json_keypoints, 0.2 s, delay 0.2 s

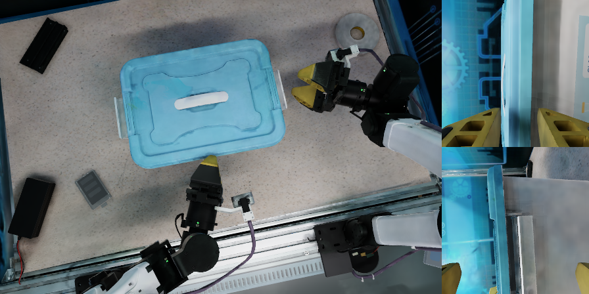R 367 -209 160, 43 89 -11, -6 -9 -99, 86. L 230 17 179, 92 -38 -14, -16 -3 -99, 26. Camera 172 13 761, 15 -3 -99, -20 -98 0
{"right": {"points": [315.0, -316.2, 172.2, 370.1, -204.1, 212.0, 364.3, -213.7, 107.1]}, "left": {"points": [120.5, 61.9, 195.7, 226.7, 16.2, 156.2, 234.1, 17.4, 201.1]}}

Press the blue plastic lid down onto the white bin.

{"right": {"points": [315.0, -316.2, 172.2, 370.2, -204.1, 212.5, 364.2, -213.7, 106.6]}, "left": {"points": [117.4, 61.3, 201.5, 224.7, 19.4, 161.0, 232.3, 20.1, 206.2]}}
